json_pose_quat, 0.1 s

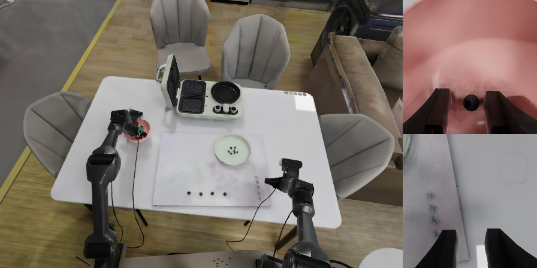R 303 -340 145, 47 -5 -88, -11 -99 0, 23. L 533 329 27, 22 -6 -97, -28 -96 0, 28. Camera -99 -29 1029, 56 3 -83, 9 -100 3
{"right": {"position": [0.303, -0.340, 0.145], "rotation": [0.013, 0.968, -0.051, 0.246], "gripper": 0.023}, "left": {"position": [0.533, 0.329, 0.027], "rotation": [0.014, 0.984, -0.139, 0.113], "gripper": 0.028}}

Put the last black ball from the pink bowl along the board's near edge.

{"right": {"gripper": 0.022}, "left": {"position": [0.532, 0.325, 0.022], "rotation": [0.015, 0.984, -0.142, 0.109], "gripper": 0.024}}
